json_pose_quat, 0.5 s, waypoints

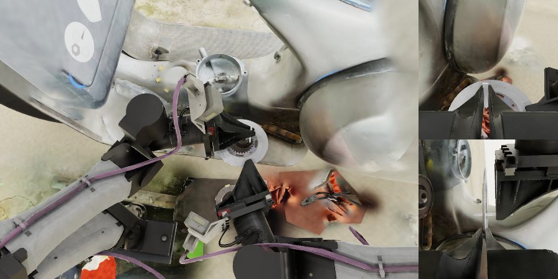R 145 -31 195, 88 46 -11, 11 2 99, 4. L 213 -28 217, 27 -96 -1, -95 -27 12, 5. Camera -14 -10 736, 36 10 -93, 13 -99 -6
{"right": {"position": [0.145, -0.031, 0.195], "rotation": [0.336, 0.399, 0.629, 0.576], "gripper": 0.004}, "left": {"position": [0.213, -0.028, 0.217], "rotation": [0.458, 0.592, -0.393, 0.534], "gripper": 0.005}}

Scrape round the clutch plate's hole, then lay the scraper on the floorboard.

{"right": {"position": [0.145, -0.032, 0.195], "rotation": [0.337, 0.398, 0.629, 0.576], "gripper": 0.000}, "left": {"position": [0.200, -0.032, 0.218], "rotation": [0.482, 0.572, -0.415, 0.518], "gripper": 0.000}}
